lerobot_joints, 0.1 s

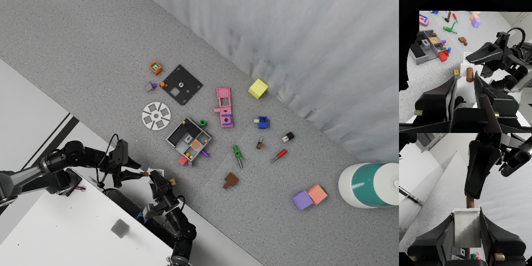R joints 25 71 -36 -76 -48 1, 233 -7 177, 31 94 -17, 48 0 88, 37. L joints -27 66 -61 -40 51 20, 215 46 200, 35 -73 -59, -66 -64 40, 31. Camera 274 -165 1503, 13 9 -99, 61 -79 1
{"right_j1.pos": 25.0, "right_j2.pos": 70.7, "right_j3.pos": -35.7, "right_j4.pos": -75.7, "right_j5.pos": -47.8, "right_j6.pos": 1.3, "right_grip.pos": 38, "left_j1.pos": -26.7, "left_j2.pos": 65.9, "left_j3.pos": -60.8, "left_j4.pos": -40.3, "left_j5.pos": 50.8, "left_j6.pos": 19.5, "left_grip.pos": 32}

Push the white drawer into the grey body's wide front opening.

{"right_j1.pos": 24.3, "right_j2.pos": 73.5, "right_j3.pos": -36.4, "right_j4.pos": -75.8, "right_j5.pos": -50.1, "right_j6.pos": 2.5, "right_grip.pos": 0, "left_j1.pos": -26.7, "left_j2.pos": 65.9, "left_j3.pos": -60.8, "left_j4.pos": -40.3, "left_j5.pos": 50.8, "left_j6.pos": 19.4, "left_grip.pos": 33}
